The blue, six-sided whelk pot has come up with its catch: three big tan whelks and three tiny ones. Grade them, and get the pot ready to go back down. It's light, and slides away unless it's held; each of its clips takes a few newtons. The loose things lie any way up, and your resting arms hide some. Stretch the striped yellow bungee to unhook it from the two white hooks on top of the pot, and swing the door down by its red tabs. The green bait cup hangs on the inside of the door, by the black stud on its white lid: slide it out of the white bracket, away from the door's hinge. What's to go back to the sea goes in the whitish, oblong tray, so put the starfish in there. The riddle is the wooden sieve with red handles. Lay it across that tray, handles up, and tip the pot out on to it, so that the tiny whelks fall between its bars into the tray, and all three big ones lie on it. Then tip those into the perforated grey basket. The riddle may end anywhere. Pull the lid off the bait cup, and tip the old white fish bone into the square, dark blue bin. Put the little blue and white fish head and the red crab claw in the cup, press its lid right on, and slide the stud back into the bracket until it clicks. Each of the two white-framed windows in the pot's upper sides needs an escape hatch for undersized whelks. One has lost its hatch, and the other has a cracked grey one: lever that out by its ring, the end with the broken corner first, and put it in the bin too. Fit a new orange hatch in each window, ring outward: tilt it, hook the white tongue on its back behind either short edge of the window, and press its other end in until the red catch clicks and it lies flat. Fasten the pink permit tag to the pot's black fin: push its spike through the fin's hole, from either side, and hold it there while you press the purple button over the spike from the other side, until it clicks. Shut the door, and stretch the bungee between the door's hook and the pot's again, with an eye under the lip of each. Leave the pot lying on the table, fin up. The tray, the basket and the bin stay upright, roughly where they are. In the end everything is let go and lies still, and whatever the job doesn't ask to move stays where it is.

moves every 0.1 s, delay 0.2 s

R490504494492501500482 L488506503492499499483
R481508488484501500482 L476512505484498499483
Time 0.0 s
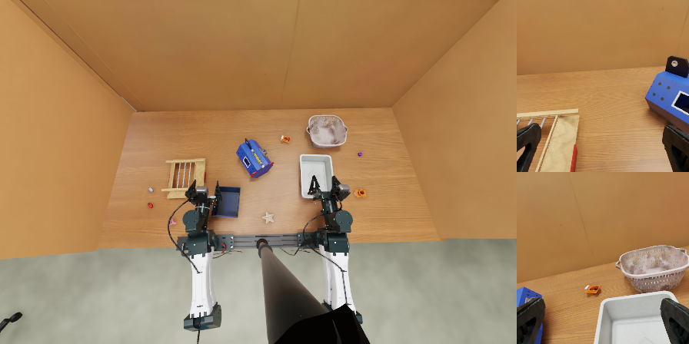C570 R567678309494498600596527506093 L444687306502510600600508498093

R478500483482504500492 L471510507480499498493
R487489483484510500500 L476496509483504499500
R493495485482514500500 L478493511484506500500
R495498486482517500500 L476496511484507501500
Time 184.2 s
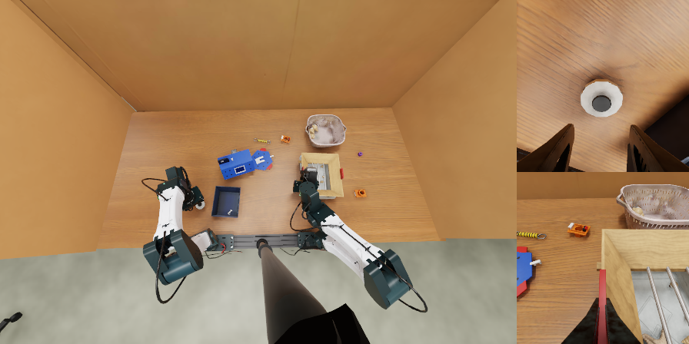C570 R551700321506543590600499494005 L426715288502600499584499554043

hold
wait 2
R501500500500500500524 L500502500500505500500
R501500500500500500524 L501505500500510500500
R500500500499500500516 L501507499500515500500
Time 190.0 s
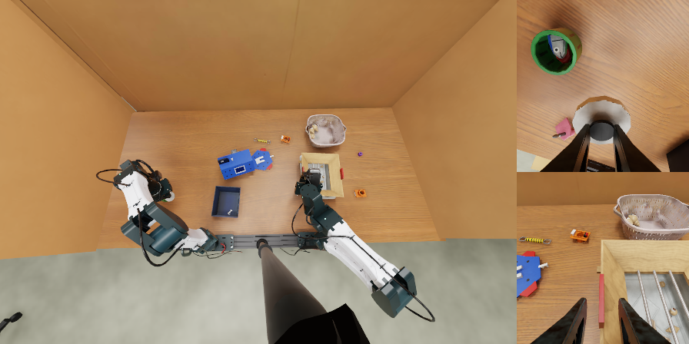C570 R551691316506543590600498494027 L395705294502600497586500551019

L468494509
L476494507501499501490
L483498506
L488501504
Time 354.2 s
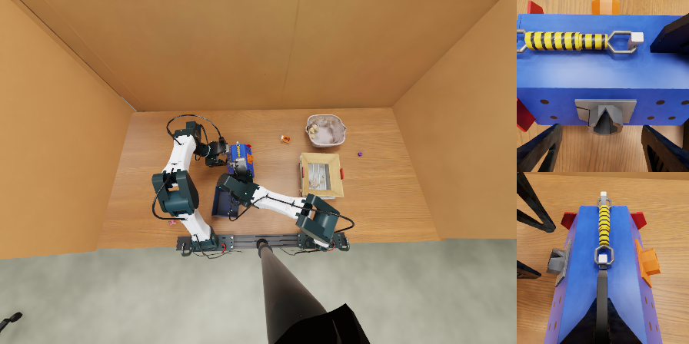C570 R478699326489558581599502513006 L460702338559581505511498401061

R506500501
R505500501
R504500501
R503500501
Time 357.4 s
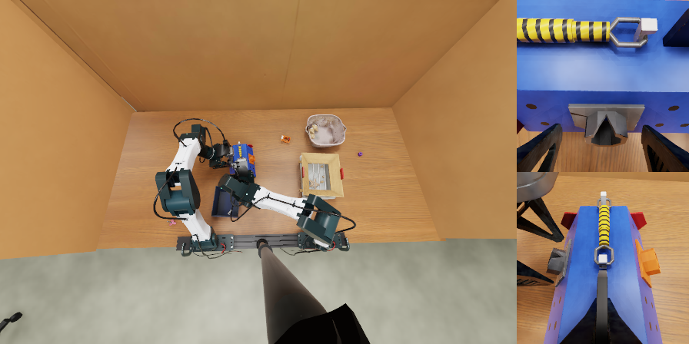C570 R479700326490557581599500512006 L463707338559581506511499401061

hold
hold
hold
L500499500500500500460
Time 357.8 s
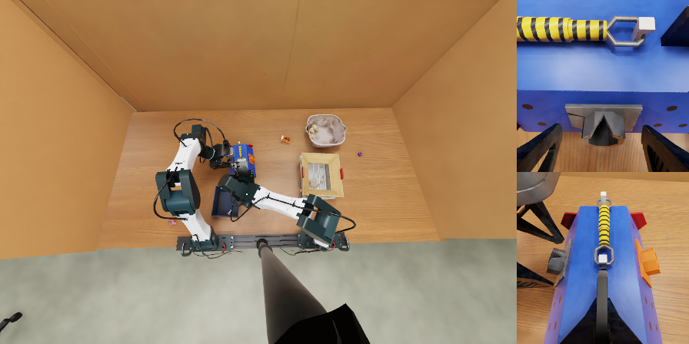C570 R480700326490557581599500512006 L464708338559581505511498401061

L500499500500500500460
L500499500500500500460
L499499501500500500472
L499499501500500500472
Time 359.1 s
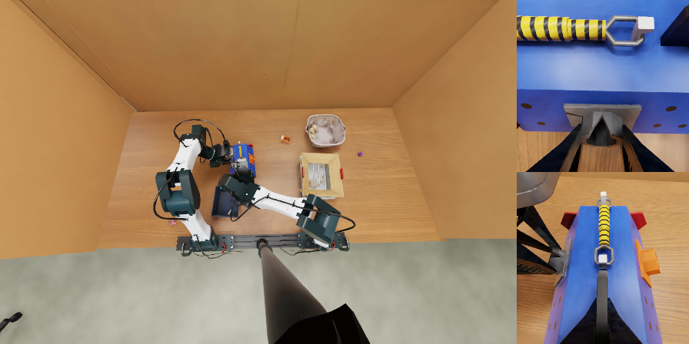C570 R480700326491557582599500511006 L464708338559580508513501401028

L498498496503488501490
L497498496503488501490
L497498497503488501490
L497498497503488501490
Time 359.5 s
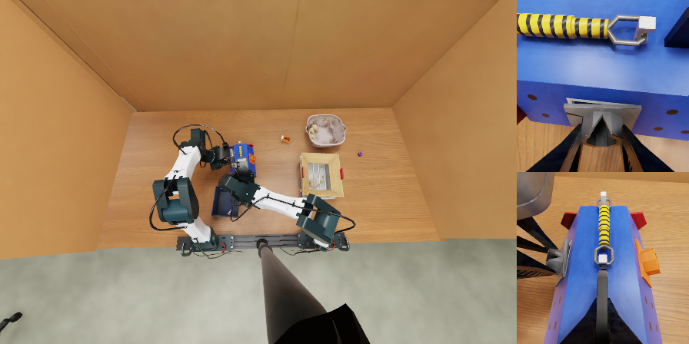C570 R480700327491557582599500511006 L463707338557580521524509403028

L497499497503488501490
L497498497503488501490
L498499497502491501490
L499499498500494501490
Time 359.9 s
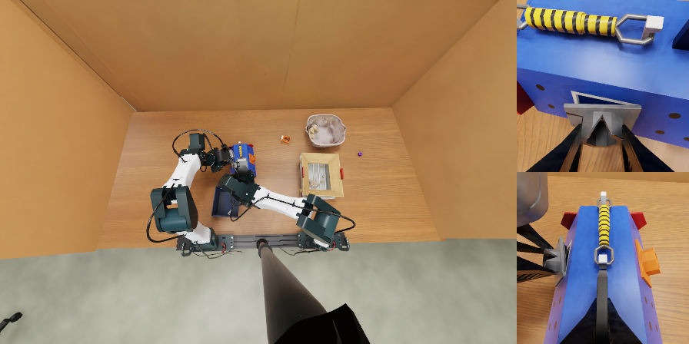C570 R480700327491557582599500511006 L463707338554578531533514407028

L500499498499496501490
hold
hold
hold
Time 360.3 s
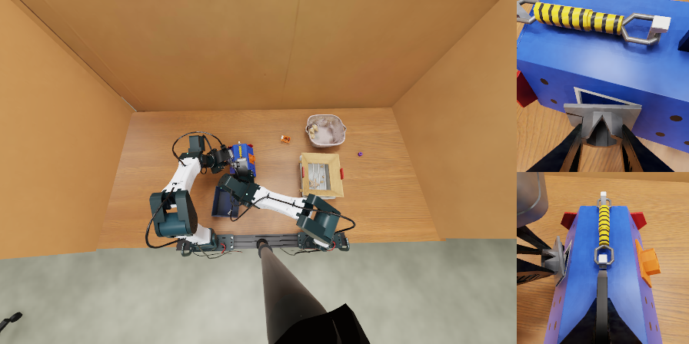C570 R480700327491557581599500511006 L462707337552579533537514408028

hold
hold
hold
hold
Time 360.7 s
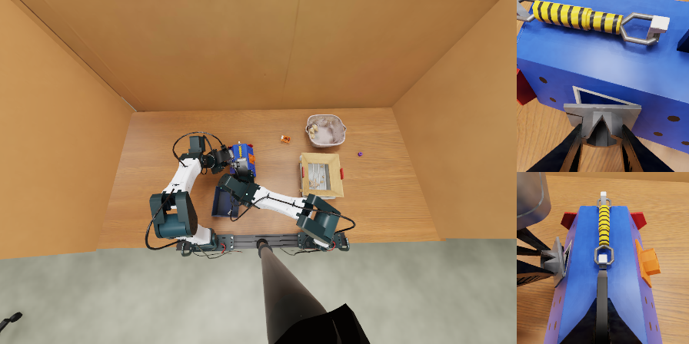C570 R479700327491557581599500511006 L462707337551579534538514409028

hold
L500500503
L500500506501501499490
L500500508
L499500510501502498490
L499500510
L500500510
L500500509
L500500509
L500500509
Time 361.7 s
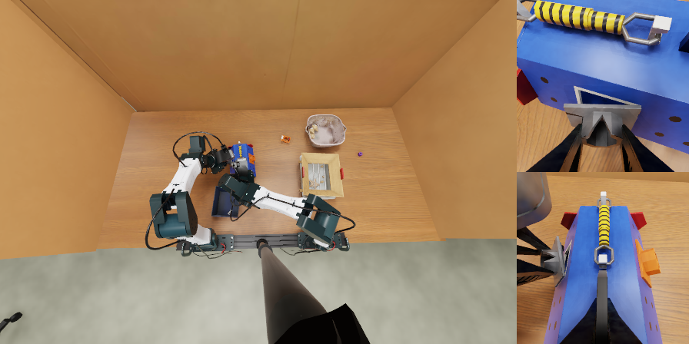C570 R480700327491557581599500511006 L462707337551579534539514409028

L500500509
L499500507
L499500504
hold
hold
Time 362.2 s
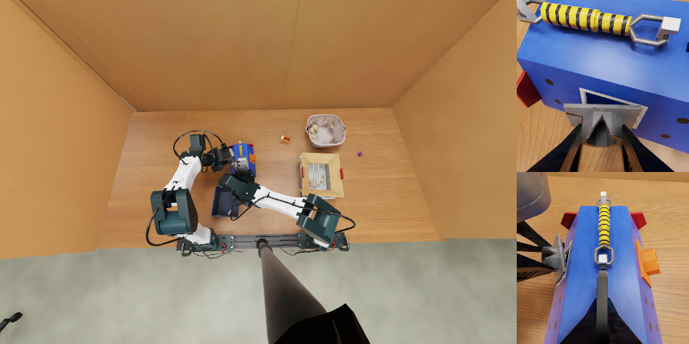C570 R480700327491557582599500511006 L462707339553578534537514408028

hold
hold
hold
L497497500
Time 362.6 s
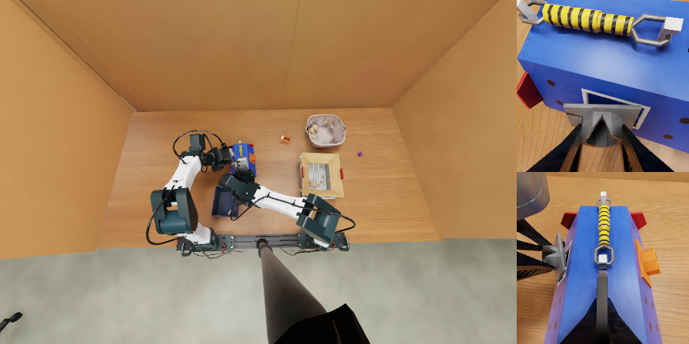C570 R480700327491557582599500511006 L462707340553578533537514408028

L494495500
L491492501
L487491501
L483490500
L481490499
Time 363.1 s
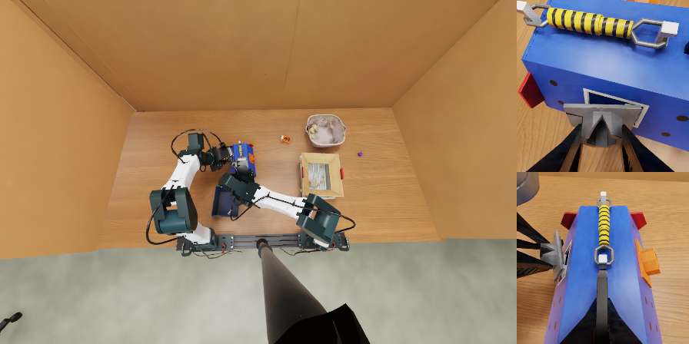C570 R480700327491557581599501511006 L460705339554578533537513408028

L486493500
L492495501
L496498500
L497499499
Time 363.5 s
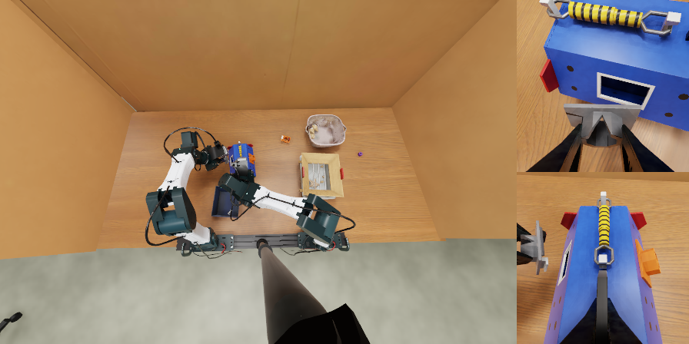C570 R479700327490557581599501511006 L457703340554577533537514408028

L497499499
L497499499
L497499500
L497499500
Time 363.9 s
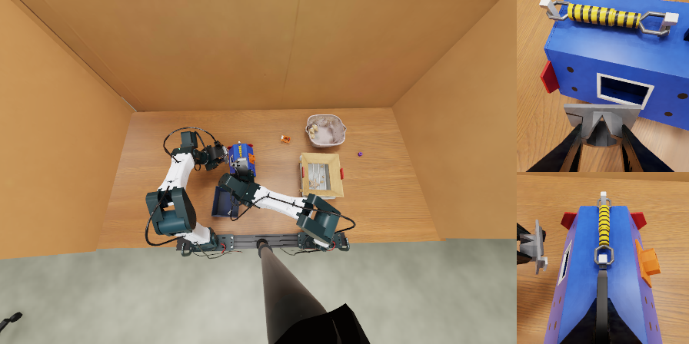C570 R479700327490557581599501511006 L457703339554577533537514408028

L498499500
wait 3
R501500500500500499531
R501500500500500499531
R501501500500499500520
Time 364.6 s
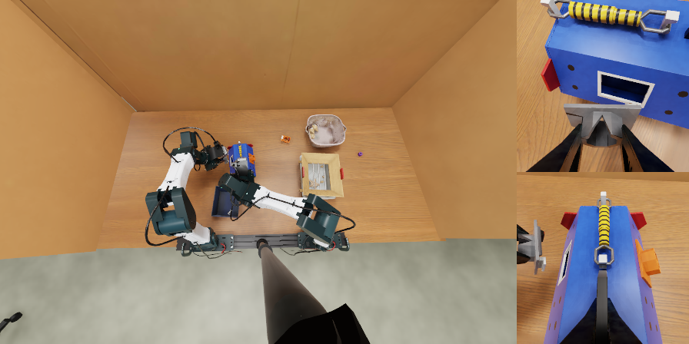C570 R480698327491556582599501510025 L456703339554578533537514408028

R499508498498498499500
R499512497497498498500
R500513497496498498500
R500513497496498498500
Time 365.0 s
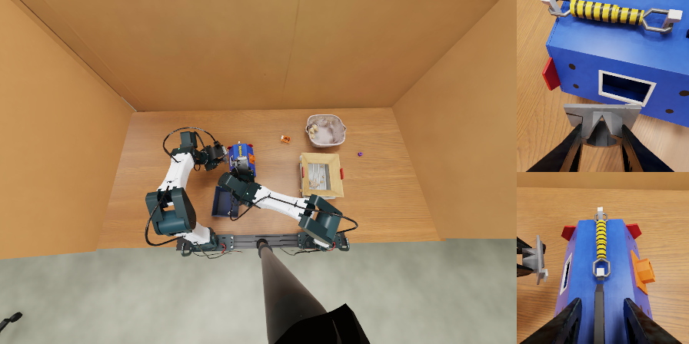C570 R480696328491554584600502509035 L456703339553578533537514408028

R500512497497498498500
R500511498497498498500
R501511498498499497500
R502510499498499497500
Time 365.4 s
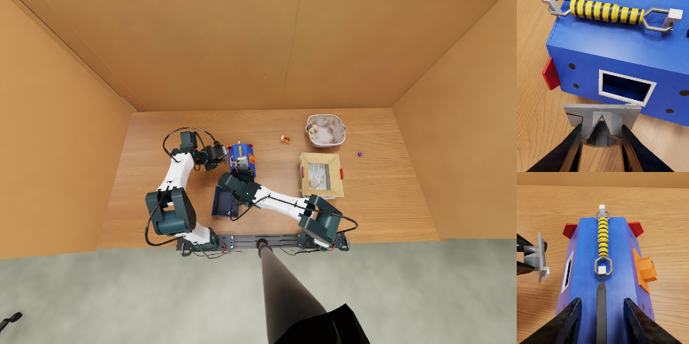C570 R479697327490555583599503510035 L456703339553578533537514408028

R503509499
R502508499
R502506500
R502504500
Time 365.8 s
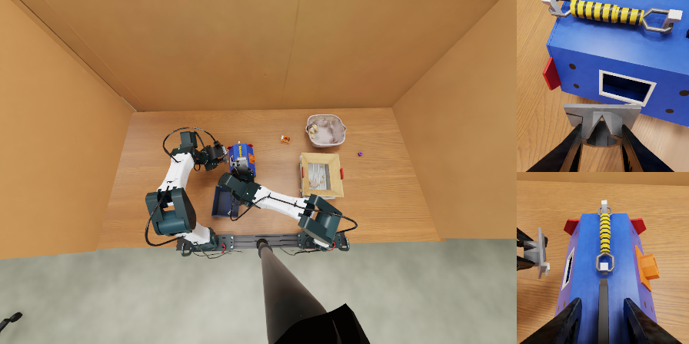C570 R479698327490557582599501512035 L456703339553578533537514408028

R502502500
hold
hold
hold
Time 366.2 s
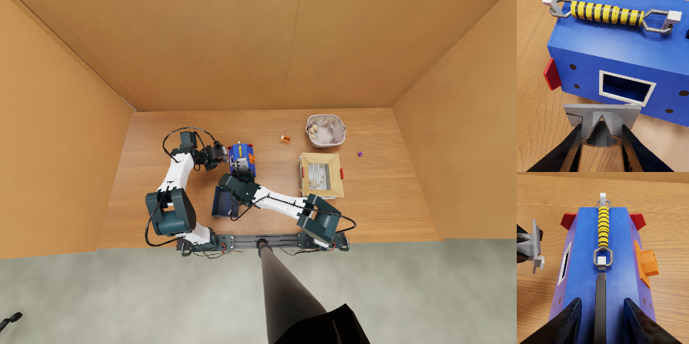C570 R480699327490557582599500512035 L456703339553578533537514408028

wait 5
R501489491500501501532
R502479482500501501532
R500467476501500502515
R494457473502498505500
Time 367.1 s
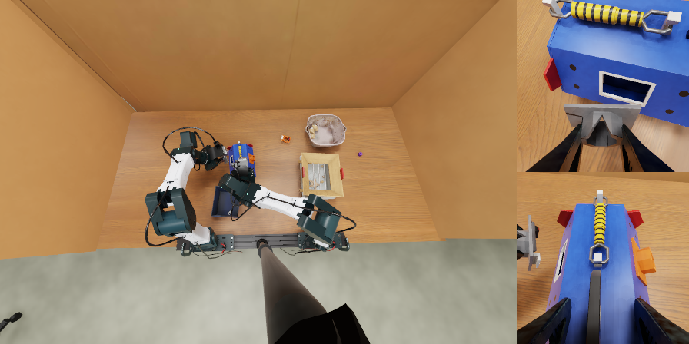C570 R482700325494559581599496510066 L456703339553578533537514408028

R491445490502496508500
R489434507501495509500
R487430517500492509500
R490445514500493508500
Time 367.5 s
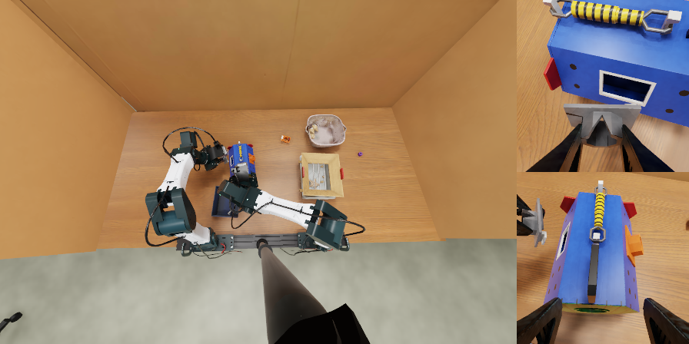C570 R482692319492562578599493516066 L456703339553578533537514408028

R494450515499491505500
R495449515497488502500
R494447517497487503500
R496446520497484501500
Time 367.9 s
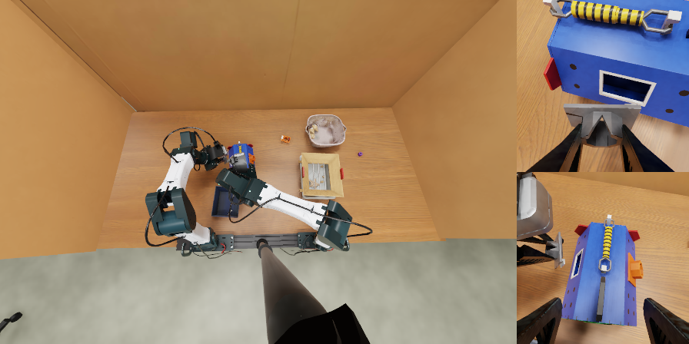C570 R481681323486565575597494523066 L456703339553578533537514408028

R499452519495480497500
R501461522495477495500
R501474523494476493500
R501492519493476492500 L502490489498502502490
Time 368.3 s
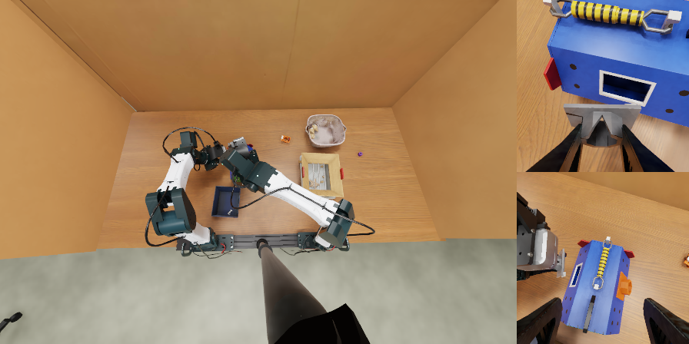C570 R483667331478569569593493537066 L456703339553578533537514408028

R499500516494478493500 L503480478497504504490
R499500514495480494500 L503470475499505506490
R501501515495481495500 L503468477501507508490
R504504517495481495500 L505472474500509509490
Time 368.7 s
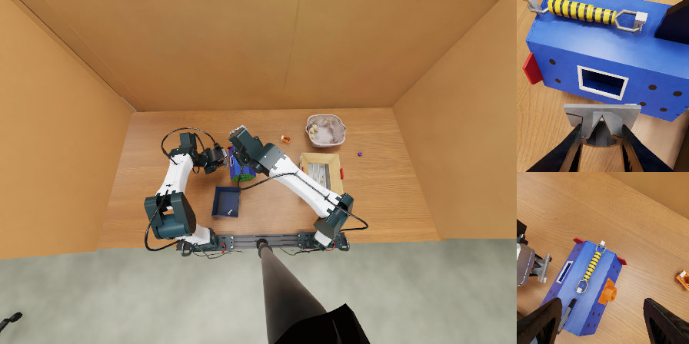C570 R486669337475578557583486554066 L457699331553581527536508407028

R505506517495482495500 L505479474500509510490
R507510519494482496500 L505487471500509510490
R507513520494482497500 L505493468499509511490
R509515521494483498500 L505498465497510510490
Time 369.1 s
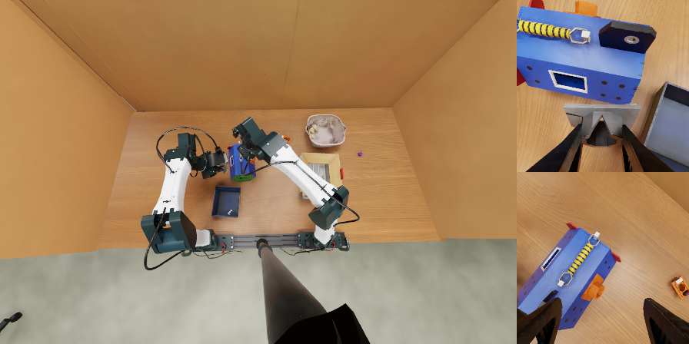C570 R490674343475585547572484567066 L459690321548585521528508404028

R511516521494483499500 L505511462494509510490
R512517521494483500500 L504522461493509510490
R514517522494483500500 L504527459492509510490
R516518522495484502500 L503530462492508510490
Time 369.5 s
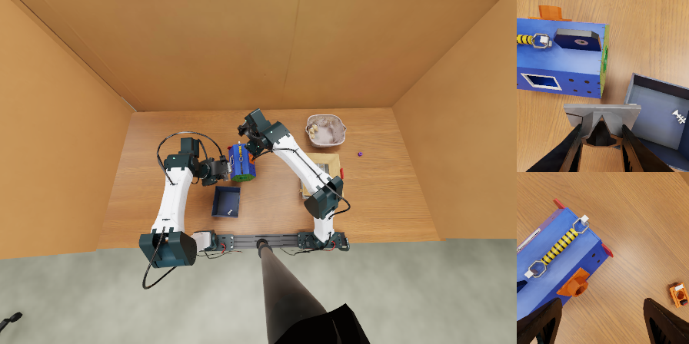C570 R497684350475590535562487578066 L462689309542589515518507402028

R516518522496485503500 L502533465493507509490
R517517521496486504500 L502537466493507509490
R508508515498489504500 L500528477495505506490
R510507515498490505500 L499526485496503505490
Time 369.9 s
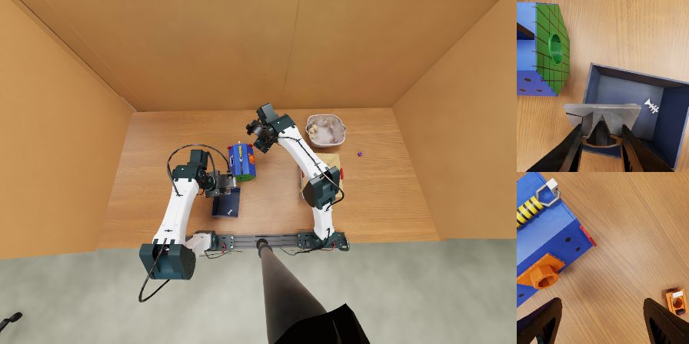C570 R506695357474594523551493586066 L464698295536593504509501400028

R513507517499490506500 L499528490498502504490
R520511522498490507500 L501534486496503504490
R515508517499493506500 L500526488496502504490
R516508517500493506500 L499524492497501503490
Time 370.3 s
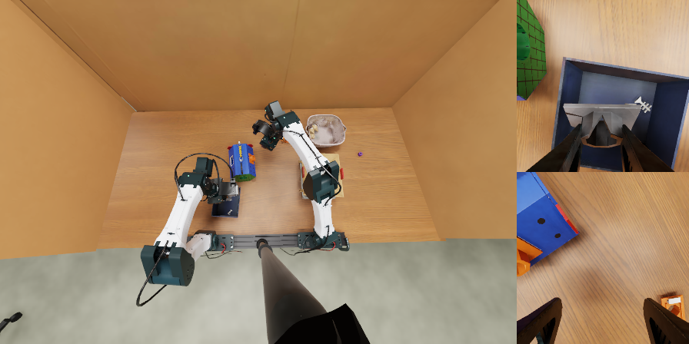C570 R513701362471594518545497589066 L464705292533594502506500400028

R517506517501492507500 L499525496498500502490
R520509520500491509500 L499530495497500502490
R517506517500494507500 L499524494496500502490
R519505517502494508500 L499525493495500502490
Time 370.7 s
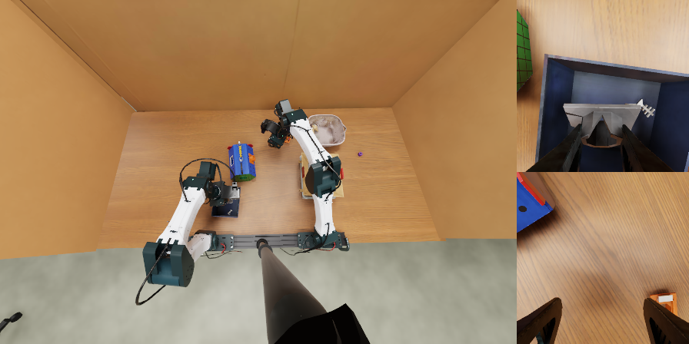C570 R520705366468594514541500591066 L464710292532595504505502400028

R520502518503494509500 L499527494495500502490
R523503520504493510500 L499531493494500502490
R518502517503495508500 L499525492494500502490
R520502517504495508500 L499518492494500502490
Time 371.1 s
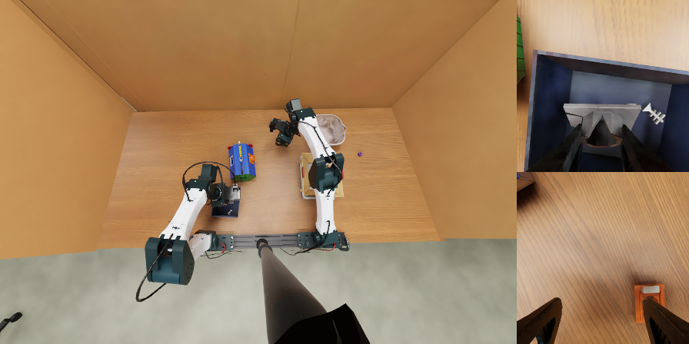C570 R529710371464592513538502593067 L464716293532595504505503400028

R520500517505495508500 L499512493495500501490
R520500517505495509500 L499511494496500501490
R520500516504496508500 L499511494496500501490
R512504513503497507500 L499511493496500501490
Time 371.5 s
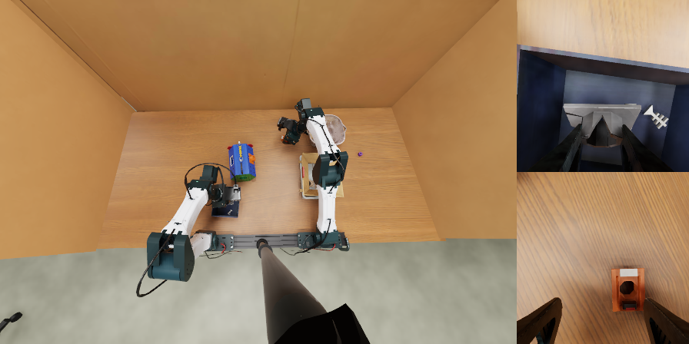C570 R538713375460591513535502594067 L464718292532595503505502400028

R501506510503497506500 L499508494496500501490
R496506506503497506500 L499505497
R495505506503498506500 L500502499
R496507502501498505500
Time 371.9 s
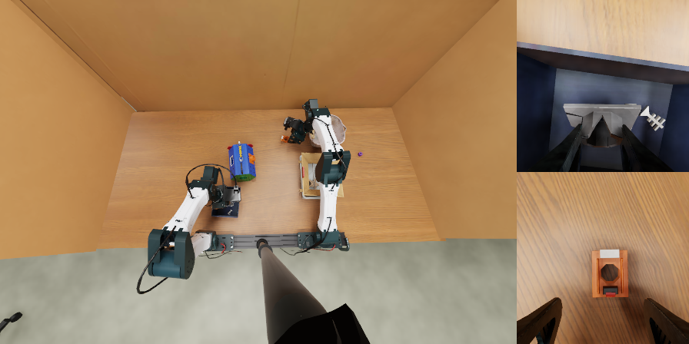C570 R542717379457589515534500594067 L464720291531595500505498400028

R497507501500499505500
R498508502500499504500
R498510501499500504500
R499510501499500504500
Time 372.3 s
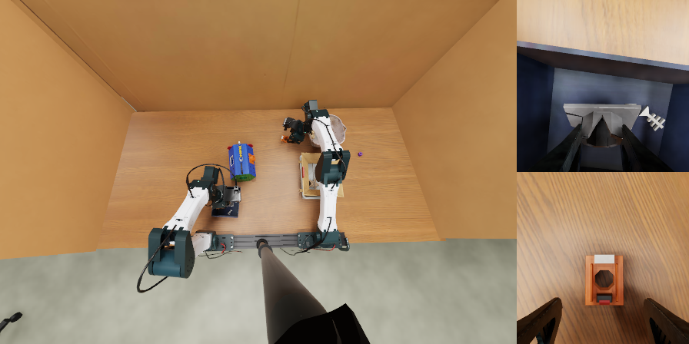C570 R542719379456589516533499595067 L464720291531595500505498400028

R499507501499500504500
R499505500499500504500
R498503501500500504500
R498502501500500504500
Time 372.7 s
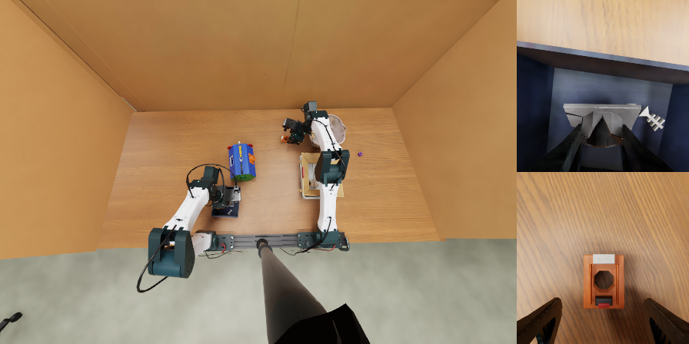C570 R542720379456589515533500595067 L464720291531595500505498400028

R499500500499500504500
R499499501500500504500
R499500501500500504500
hold
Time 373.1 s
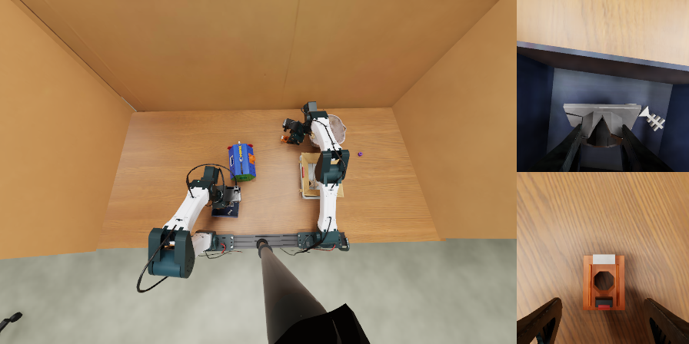C570 R542721379455588515533500595067 L464720291531595500505498400028

hold
hold
hold
hold
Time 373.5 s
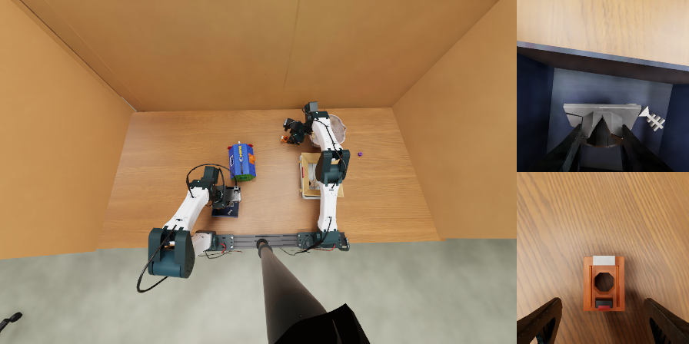C570 R542721379453587515533501595067 L464720291531595500505498400028

hold
R499503501 L500500500500500500520
R497506502 L500500500500500500520
R495510503 L500500500500500500517
R493511502
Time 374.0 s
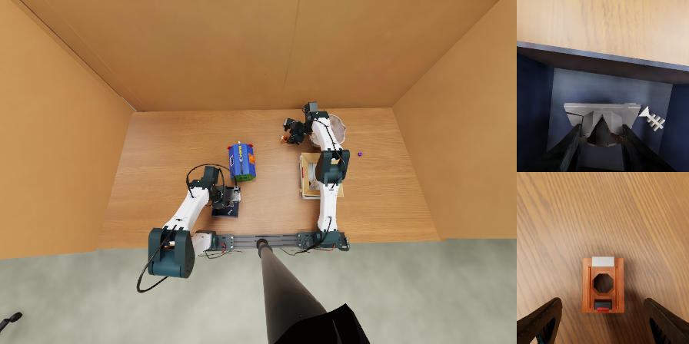C570 R541722380452587515532501595067 L464720291531595500505498400047

R493508502
R493506501
R492506501
R491508500
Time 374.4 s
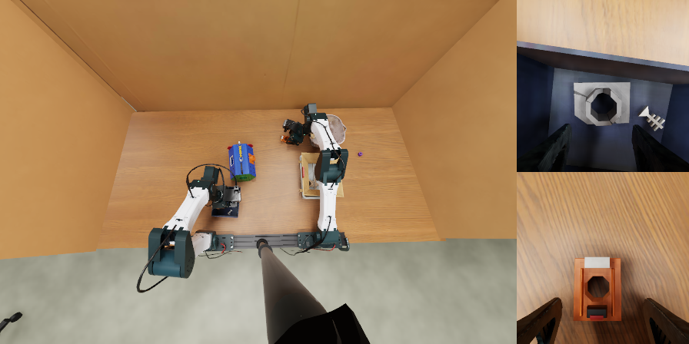C570 R541725381452586516532500595067 L464720291531595500505498400047

R490509499
R489507499
R489504498
R490503497
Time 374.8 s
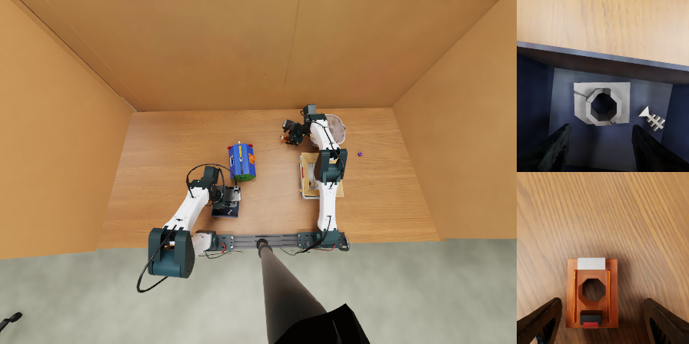C570 R541727382452586517533500594067 L464720291531595500505498400047

R491502497
R492502497
R492502497
R492502497
R493501497
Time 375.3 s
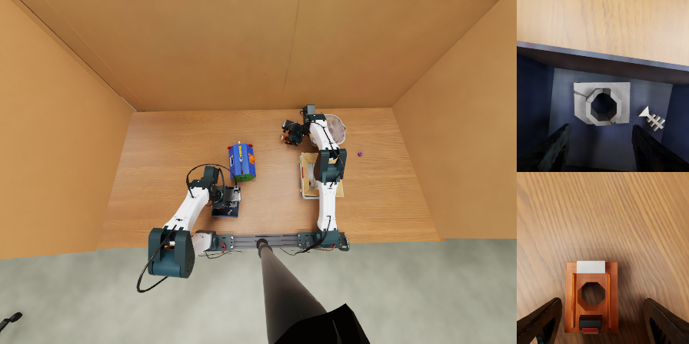C570 R541727382452586516533500594067 L464720291531595500505498400047

R496501498
hold
hold
R502501500
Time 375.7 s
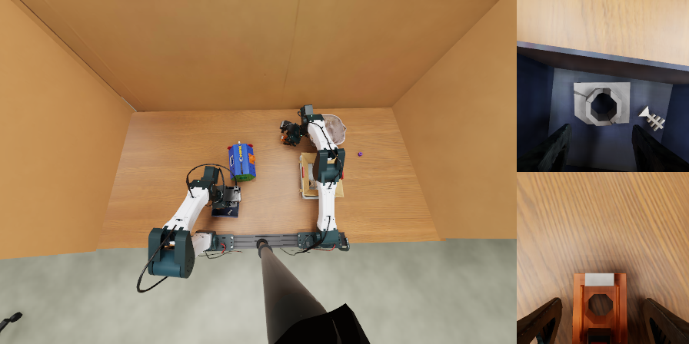C570 R538727381452586515533501595067 L464720291531595500505498400047

hold
hold
hold
hold
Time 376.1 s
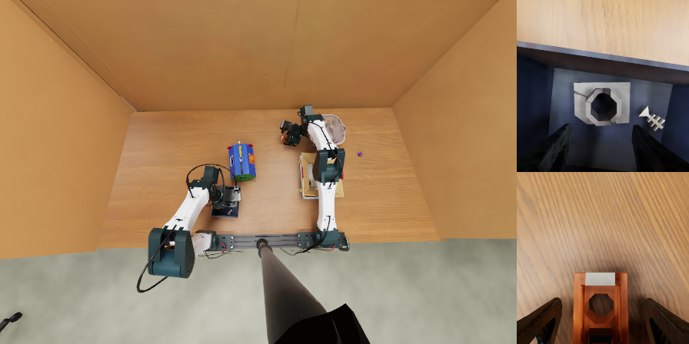C570 R538728381452587515533502594067 L464720291531595500505498400047

hold
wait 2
R500499501500500500460 L499491500
R500499501500500500460 L499483500
R501498501500500500460 L499476503
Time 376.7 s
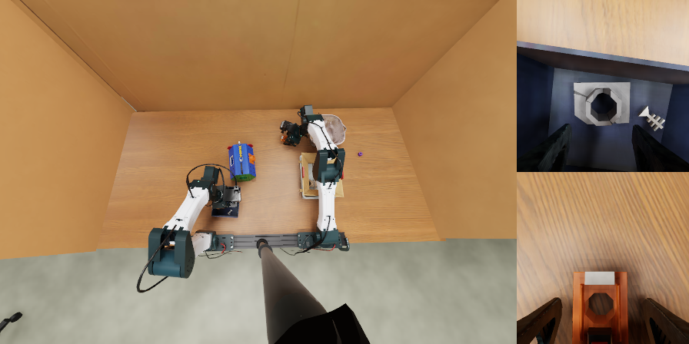C570 R539728381453587515533501594042 L464720289531595498505496400047

R500499501500500500462 L499471511506500500500
R500498501500500500462 L499471514507500500500
R500498501500500500462 L499477512506500500500
R500498502 L499480511506500500500
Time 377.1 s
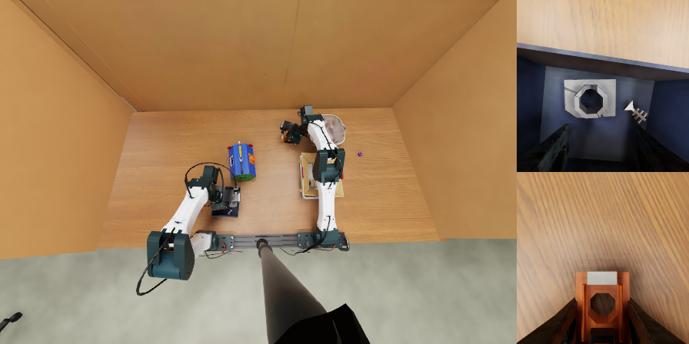C570 R539728381453587515533502594038 L463715288531595496505494400047

R500498502 L499481510505500500500
R500498502 L499479510506500500500
R500498501 L499479511506500500500
L499479510506500500500
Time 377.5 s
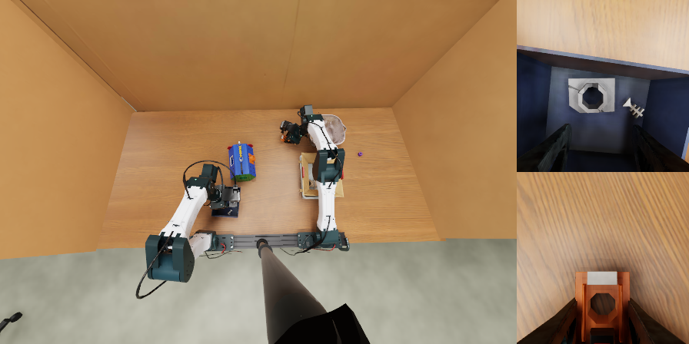C570 R539728381453587515533502594038 L463713289531595496505494400047

L499480510505500500500
L499483509505500500500
L499485509506500500500
L499487509505500500500
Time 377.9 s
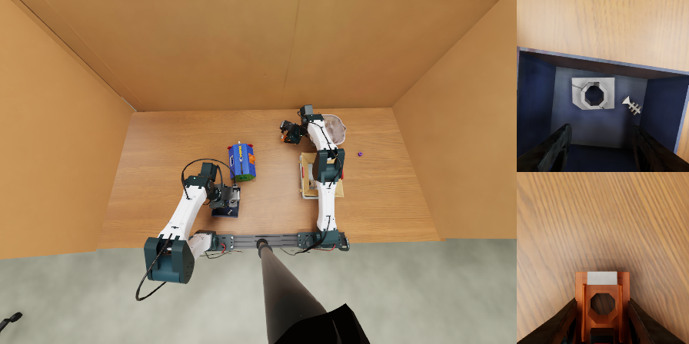C570 R539728381453587515533502594038 L463710289531595496505494400047

L499487508505500500500
L499488508505500500500
L499488508505500500500
L499490507504500500500
